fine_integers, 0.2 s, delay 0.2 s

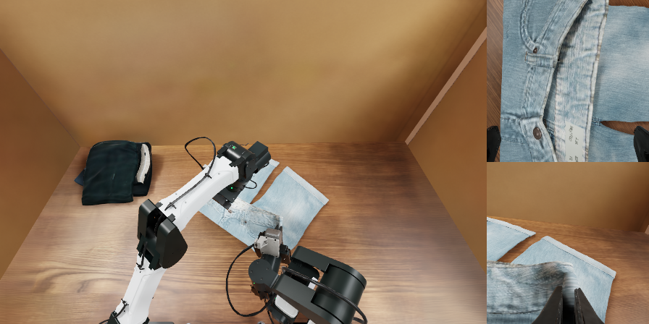R 266 -158 139, 94 -33 -5, -31 -92 23, 9. L 386 4 175, 29 28 -91, 83 -54 10, 89. Camera -41 -67 838, 64 2 -77, 1 -100 -3
26581,-15795,13899,20265,-1081,18593,862,38565,412,17458,-25982,-14487,-6134,8916

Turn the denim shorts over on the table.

26582,-15802,13898,20261,-1085,18587,0,38083,-328,17356,-25722,-15312,-5954,8986
